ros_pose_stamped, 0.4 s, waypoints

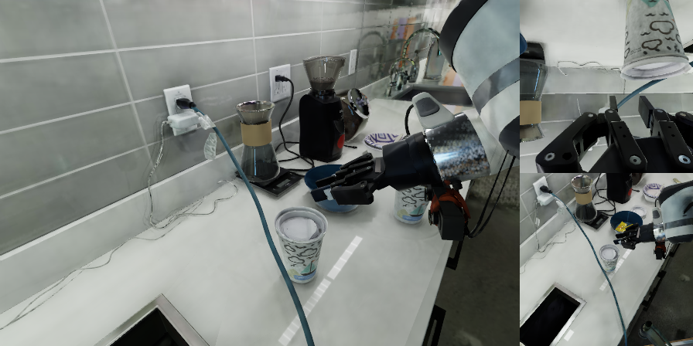R 476 336 170, 33 81 -49, -92 40 4, 33. Camera 99 425 418, 88 4 -48, 1 -100 -7
pose: {position: {x: 0.4756, y: 0.3359, z: 0.1704}, orientation: {x: -0.464, y: 0.728, z: 0.292, w: 0.412}}
gripper: {position: 0.0328}

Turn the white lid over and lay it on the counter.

pose: {position: {x: 0.4877, y: 0.3397, z: 0.1715}, orientation: {x: -0.474, y: 0.708, z: 0.292, w: 0.433}}
gripper: {position: 0.0331}
